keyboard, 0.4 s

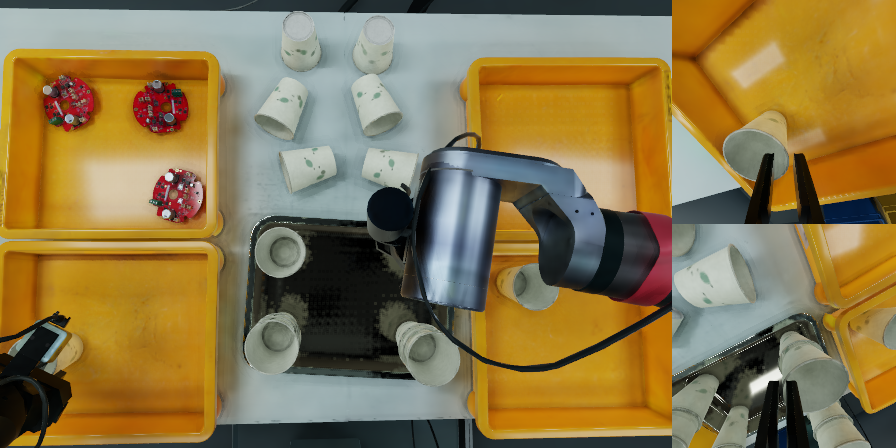R 132 556 3, 11 99 -7, 86 -13 -49, 4. L -406 603 -181, -11 99 7, 86 13 -49, 17. Camera 691, 3 100 7, 100 -3 0

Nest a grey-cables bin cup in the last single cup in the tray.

R> f13 z20 L> f1 x15
